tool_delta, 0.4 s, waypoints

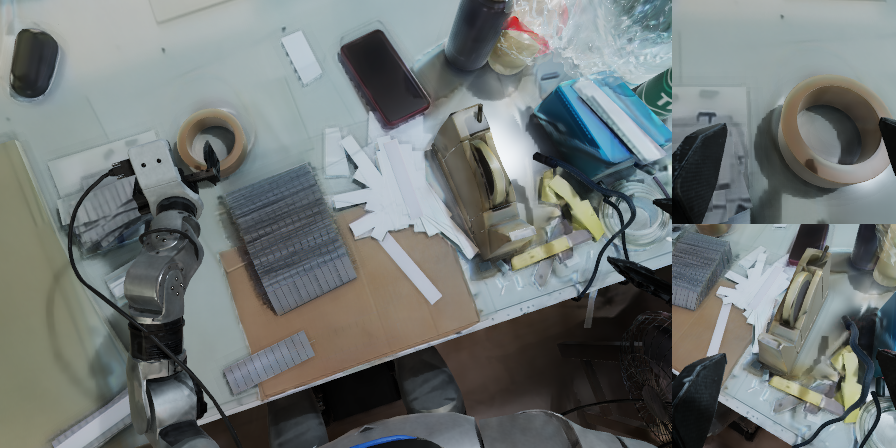R 332 602 114, -62 57 54, 69 7 72, 82. L -221 750 250, -16 52 84, 96 -10 25, 82. Camera 837, 0 98 20, 100 0 0

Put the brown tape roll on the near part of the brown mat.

L500511507521494490500
